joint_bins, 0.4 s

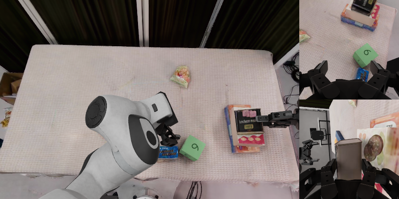R joints -47 27 4 -118 40 89 -109, 403 -400 146, 0 91 -41, 0 -41 -91, 50. L joints 7 -15 -49 -152 -82 151 49, 357 -75 198, 16 -56 -81, -91 -39 9, 85. Camera 181 -4 868, 36 1 -93, 6 -100 1

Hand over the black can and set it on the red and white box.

128 129 128 128 128 129 128 29 135 143 104 134 211 139 90 255
